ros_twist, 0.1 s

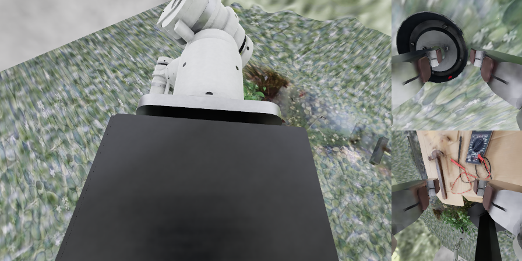R 538 -311 868, 32 27 -91, -70 -58 -42, 101. L -200 759 17, 0 1 -100, -9 -100 -1, 88. Base. Head 95 62. Camera -4 64 1229, -4 47 -88, 100 9 0

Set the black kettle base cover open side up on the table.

right_twist: {linear: {x: 0.000, y: 0.000, z: 0.000}, angular: {x: 0.00, y: 0.00, z: 0.00}}
right_gripper: {position: 0.101}
left_twist: {linear: {x: -0.003, y: -0.001, z: -0.004}, angular: {x: 0.00, y: 0.00, z: 0.00}}
left_gripper: {position: 0.087}
cmd_vel: {linear: {x: 0.000, y: 0.000}, angular: {z: 0.00}}
head: {pan: 0.00, tilt: 0.00}
